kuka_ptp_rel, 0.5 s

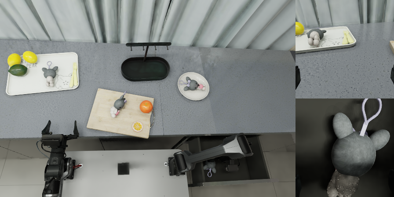R joints -79 133 -62 -10 33 110, 41 -580 -215, -12 18 -98, -3 98 18, 95. L joints 0 0 2 5 9 -3, 182 289 71, 99 4 -11, 3 -100 -7, 106. Camera -122 -1 984, 43 -12 -89, -4 -99 12

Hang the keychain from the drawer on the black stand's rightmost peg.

R: PTP_REL {A1 -0.12, A2 1.80, A3 0.75, A4 -1.07, A5 -2.30, A6 1.06}
R: GRIP(95.3)
